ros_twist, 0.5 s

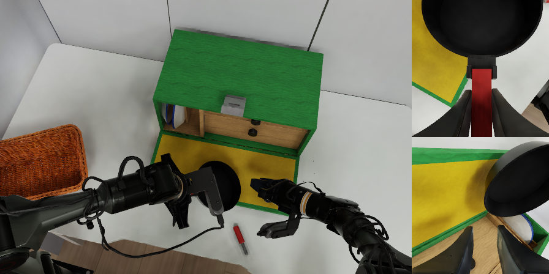R 311 -124 120, 34 75 -56, -35 66 67, 24. L 242 58 156, 22 -6 -97, -88 -44 -17, 18. Camera 12 -48 990, 42 8 -91, 20 -98 0

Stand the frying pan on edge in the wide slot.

right_twist: {linear: {x: 0.000, y: 0.000, z: 0.000}, angular: {x: 0.00, y: 0.00, z: 0.00}}
right_gripper: {position: 0.023}
left_twist: {linear: {x: 0.000, y: 0.000, z: 0.000}, angular: {x: 0.00, y: 0.00, z: 0.00}}
left_gripper: {position: 0.000}
